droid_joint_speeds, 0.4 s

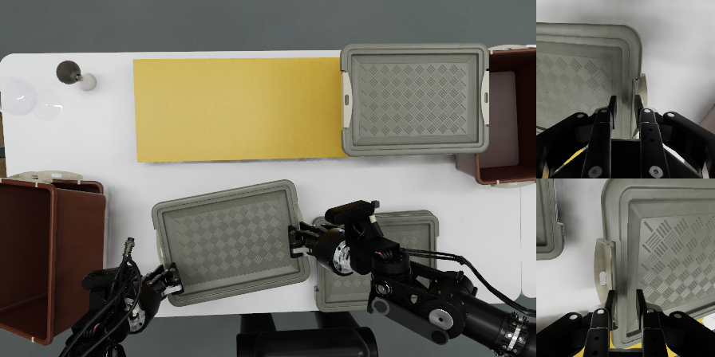R joints 101 -5 -23 76 -3 18 -29, 371 51 146, 15 40 -91, -15 91 38, 25. L joints -112 68 58 -106 31 -29 11, 297 316 144, 20 -27 -94, -16 94 -30, 25. Camera 523 181 1033, -5 -8 -100, -2 -100 8

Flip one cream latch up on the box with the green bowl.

[0.10, -0.20, 0.03, 0.31, 0.01, -0.19, 0.01, 0.72, -0.20, 0.20, 0.03, -0.04, 0.03, -0.21, 0.11, 0.71]
